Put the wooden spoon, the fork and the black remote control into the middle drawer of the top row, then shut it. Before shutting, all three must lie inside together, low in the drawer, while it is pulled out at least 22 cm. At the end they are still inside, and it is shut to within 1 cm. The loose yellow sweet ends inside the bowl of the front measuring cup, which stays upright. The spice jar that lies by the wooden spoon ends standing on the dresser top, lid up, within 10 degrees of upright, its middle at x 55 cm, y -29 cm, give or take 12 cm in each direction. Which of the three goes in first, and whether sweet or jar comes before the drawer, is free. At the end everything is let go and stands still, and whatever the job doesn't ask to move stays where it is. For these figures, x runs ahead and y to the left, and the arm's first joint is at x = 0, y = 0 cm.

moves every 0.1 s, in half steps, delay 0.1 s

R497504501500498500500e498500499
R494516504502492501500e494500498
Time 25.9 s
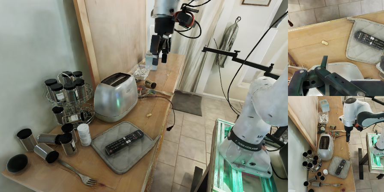C532 R519550389499598481451483414088e632484358

R487536510506482502500e487498495
R479560515509472504500e477498493
R473584524513462505500e468498489
R472602532515452506500e461498489
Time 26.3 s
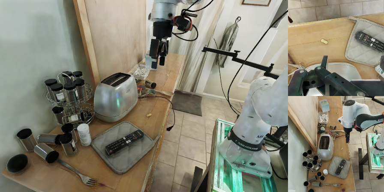C532 R518555389499598482459483410088e630484358

R476618538517444507500e455498488
R481628542517438505500e452500491
R487632542517434505500e451500493
R492634540517430505500e451500498
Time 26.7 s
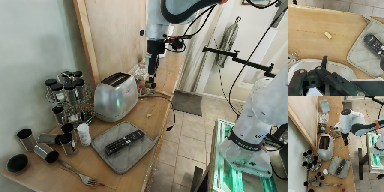C532 R513575393501599489489489401088e623483357

R498632538517428505500e454502501
R504626534516426504500e456502502
R508618529514428503500e459502505
R512606524511432505500e465502507
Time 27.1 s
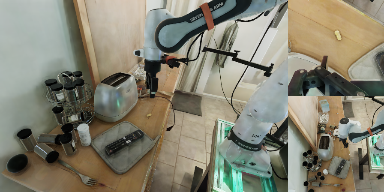C532 R513594397501600495524494403088e616484358

R513592522511440505500e471502508
R512576518509448504500e475502507
R511556515507458503500e481502505
R506536513507470503500e488502502
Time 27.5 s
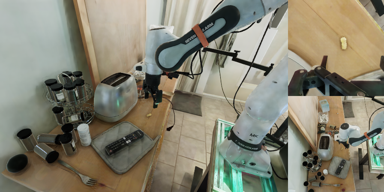C532 R515606398501600497547497412088e612484359

R501518513506480502500e494500500
R499506513506488502500
R497500514506492502500
R497498514506496502500
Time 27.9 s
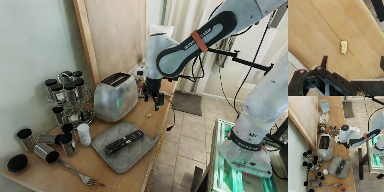C532 R516610398501600498554498416088e611484360

R497498512506496502500
R497498512506496502500
R499498513506496502500
R499498513506496502500
R499498513506496502500
R499498513506496502500
R499498513
R500498511
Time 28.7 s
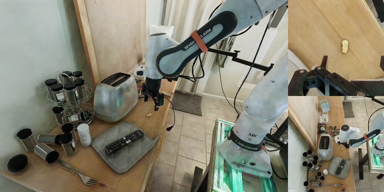C532 R515610399500600499556499417088e611484359

R501498507
R502498505
hold
hold
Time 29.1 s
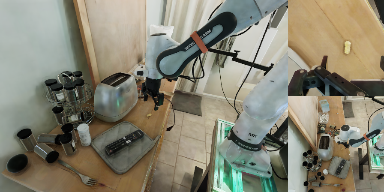C532 R515610400500600500556500417088e610484359

hold
hold
hold
hold
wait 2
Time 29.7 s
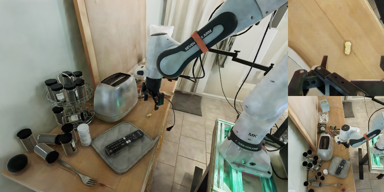C532 R516610400500600501556501417088e611484359

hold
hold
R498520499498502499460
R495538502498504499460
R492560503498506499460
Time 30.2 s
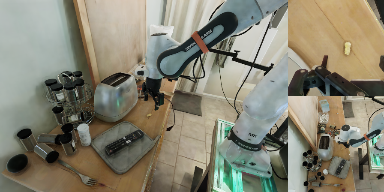C532 R516610400500600501556501417082e611484359

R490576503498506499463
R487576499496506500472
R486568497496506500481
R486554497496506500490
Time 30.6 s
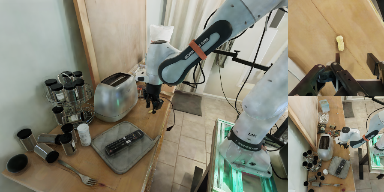C532 R516619401500600502556502417041e607485364

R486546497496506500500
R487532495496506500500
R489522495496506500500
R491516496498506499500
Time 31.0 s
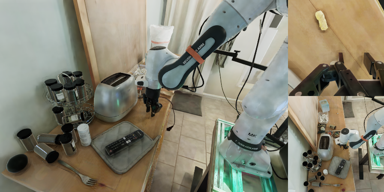C532 R516623401500600501556501417040e605485368

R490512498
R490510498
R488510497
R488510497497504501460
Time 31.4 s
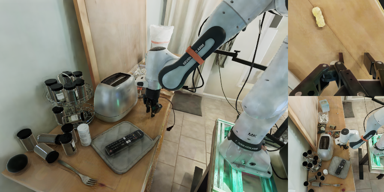C532 R516623401500600502556501417040e604486369

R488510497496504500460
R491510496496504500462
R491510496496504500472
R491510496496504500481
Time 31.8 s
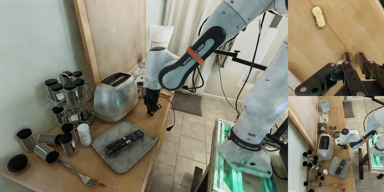C532 R516623401500600502556501417011e604486369

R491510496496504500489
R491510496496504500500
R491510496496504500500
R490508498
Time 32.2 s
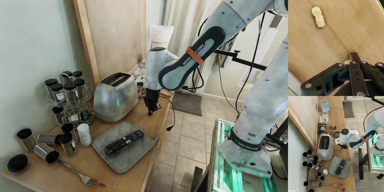C532 R516624401500600501555501417001e604486369

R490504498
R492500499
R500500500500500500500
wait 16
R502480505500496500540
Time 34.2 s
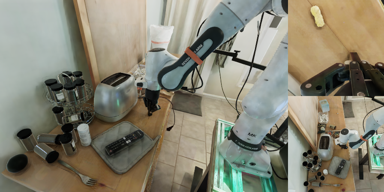C532 R516625400500600500555500416001e603486370

R503462508500492500540
R510446528500482500538
R518432546500472500529
R528438565501468498520
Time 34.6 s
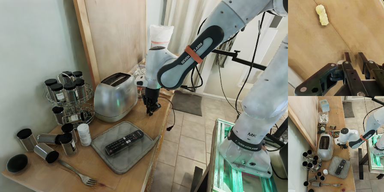C532 R515622403499600500560501420028e605486369

R532450571501468498512
R528466552499476497500
R526476543497480497500
R521482534496482498500
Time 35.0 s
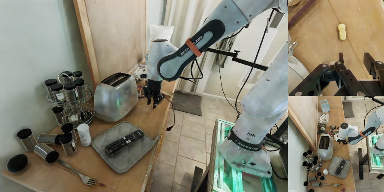C532 R519617413499600502570502428040e607485368

R518482531496482498500
R517484528496484498500
R513484520496488498500
R512486518497490497500
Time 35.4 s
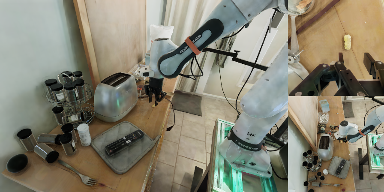C532 R520617417499600502574502433040e607485368

R511486515497490497500
R510486517497490497500
R510488519497488497500
R510488519497490497500
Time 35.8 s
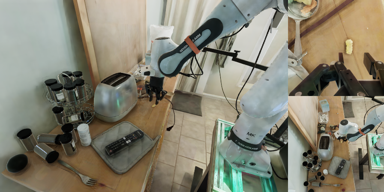C532 R521616420499600502577502436040e607485369

R509490515497492497500
R507490509497494497500
R504492506497494497500
R503492503497494497500
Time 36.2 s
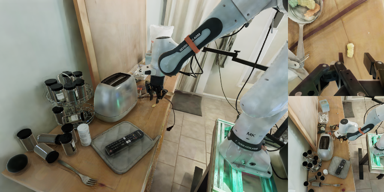C532 R522616422499600502578502437040e607485369

R503492503497496497500
R503492503497496497500
R503492503497496497500
R506492502497496497500
R506492502497496497500
R506492502497496497500
R506492502497496497500
R506492502497496497500
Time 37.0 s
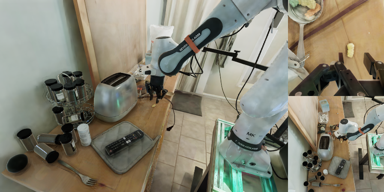C532 R522616422499600502578502437040e607485369

R503492503
R499494502
R498496499
hold
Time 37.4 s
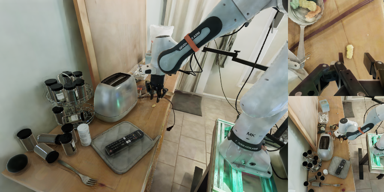C532 R523615422500600501579500438040e607485370

R500500496
R500500496
R500500496
R500500496
R499500497
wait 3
R499514497
R498526499
R498534499
R497536503
R493536506
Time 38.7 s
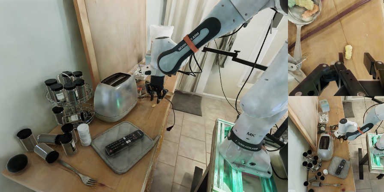C532 R523618422501600499579498439040e606485371

R493532506
R493526506
R493524506503504503500
R493524506505504504500
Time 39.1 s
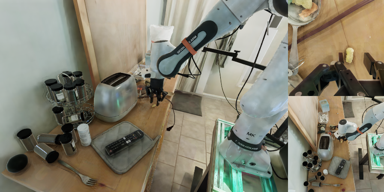C532 R523621422501600498580498440040e605486374

R495522507505504504500
R495518507506504502500
R496514505506504502500
R496510505506504502500
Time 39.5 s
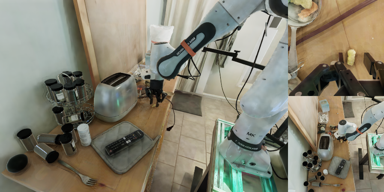C532 R523623422501600498580498440040e604486376

R496506505506504502500
R496506505506504502500
R496506505506504502500
R496506505506504502500
R496506505505504504500
R494506504505504504500
R497506503506504502500
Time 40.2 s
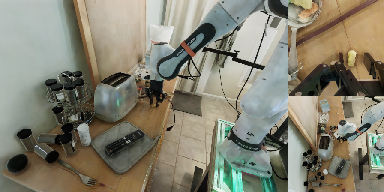C532 R523623422501600498580498440040e604487376

R499506502
R500504500
R498504499
R498504499
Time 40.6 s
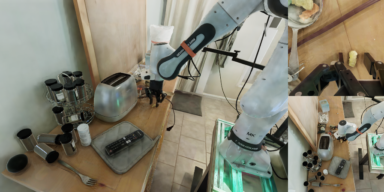C532 R523624422501600499580498439040e604487376

R498504499
R498504499
R498504499
R501504498
R502504496
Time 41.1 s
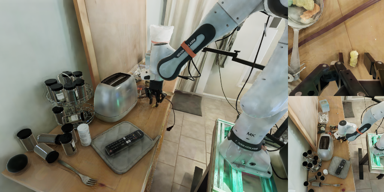C532 R522624423500600500579500439040e604487376

hold
hold
hold
hold
R500500500500500500460
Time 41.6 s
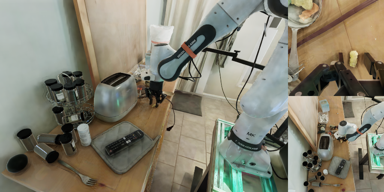C532 R522624422500600500579500439040e604487376

R500500500500500500460
R500500500500500500462
R500500500500500500472
R500500500500500500481
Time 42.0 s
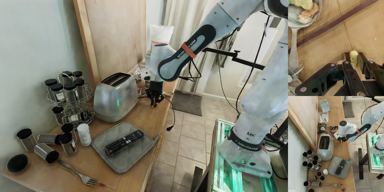C532 R522624422500600500579500439016e604487376

R500500500500500500488
R500500500500500500488
R500500500500500500488
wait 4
R502478501
R502456501
R502430501
R503406499
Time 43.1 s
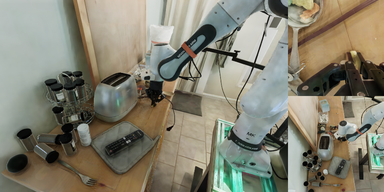C532 R522623423500600501579501438012e604486375

R504418495
R505438493
R506464490496498500490
R505480487494496500490
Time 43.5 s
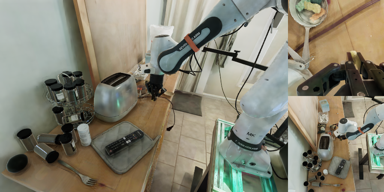C532 R522614424500600503578502437012e607485370

R504488491494496500490
R504492491494498500490
R503492493494498500490
R502492494
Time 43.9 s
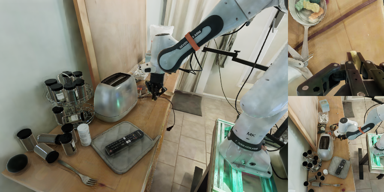C532 R522613423500600502578501438012e608485368

R502492494
R500492494
R500492494
R500492494
R500492494
R500492494
R502492496
R500492500
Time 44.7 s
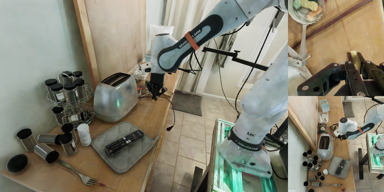C532 R522613422500600500579500438012e608485368

R501494503
R501496503
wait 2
R501498520500510500490
R498500536500518500490
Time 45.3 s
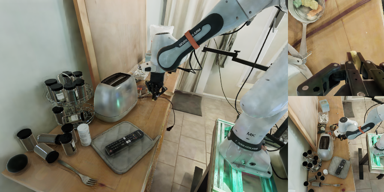C532 R522612422500600500579500438012e608485368

R498500559500530500490
R493504575500540500490
R489508586500546500490
R487514592499548497490
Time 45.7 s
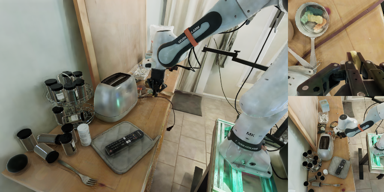C532 R523610431498600500568501427012e608485371

R486520594500548496490
R484522586500544496490
R485522569500534496490
R486526557500528496490
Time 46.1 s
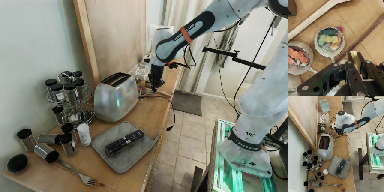C532 R522610443498600500551501414012e606486378

R487528549500524496490
R489530543502522496490
R491530539502520496490
R494528532502514496490
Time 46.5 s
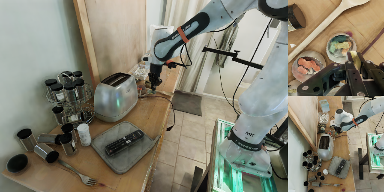C532 R521611448498600499542500409012e604488383

R493530523502510494490
R494532519502508494490
R494536515504506495490
R495538513503506497490
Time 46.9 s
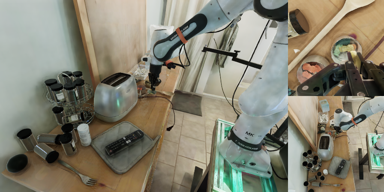C532 R521613450499600499540499408012e604489385

R495536513503504497490
R492530514
R491526516505504498490
R490522515505504498490
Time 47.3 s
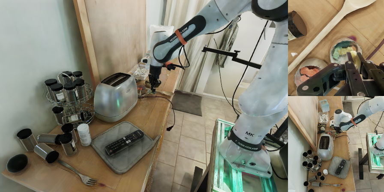C532 R522615449500600498539498408012e603489387

R490522515504504500490
R490520513504502500490
R490520513504502500490
R490520513504502500490
R491520511504502500490
R491522511
R491522511
R491522511
R491522511504502500490
R491522511504502500490
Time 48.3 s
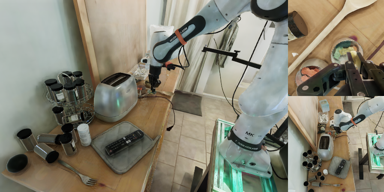C532 R521615450500600498539498408012e603490387

R491520511
R493514508
R494506504
R497500503
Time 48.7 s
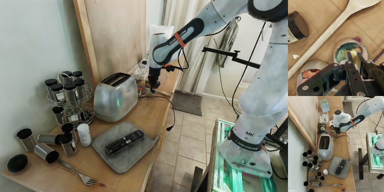C532 R521618451500600499538499408012e602490389

R497498503
hold
hold
hold
